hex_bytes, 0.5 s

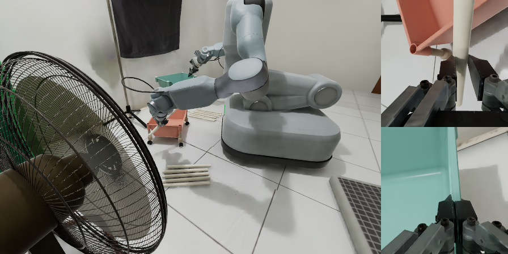R -15 366 1620, -48 76 43, 78 15 60, 3. L -177 465 835, -20 75 63, 74 54 -40, 15. Camera 657, 0 50 87, 100 0 0

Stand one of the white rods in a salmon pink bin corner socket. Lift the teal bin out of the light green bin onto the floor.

699E0557B46C8D5C6AFFFA6641687CC2FA6D3F1FFF
